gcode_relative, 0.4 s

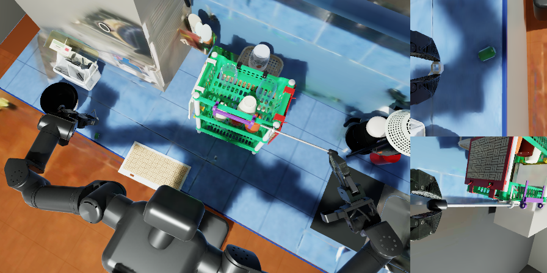R 508 -394 490, 62 77 16, -23 -2 97, 20. L 278 653 78, 40 -2 -92, 2 100 -1, 23. Camera 124 -81 1435, 24 12 -96, 46 -89 0

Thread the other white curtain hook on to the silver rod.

T1 G91 G1 X0.0 Y0.0 Z0.0 A0.0 B0.0 C0.0 S0.0
T2 G91 G1 X22.6 Y-85.6 Z39.0 A-8.6 B-8.2 C16.7 S0.0
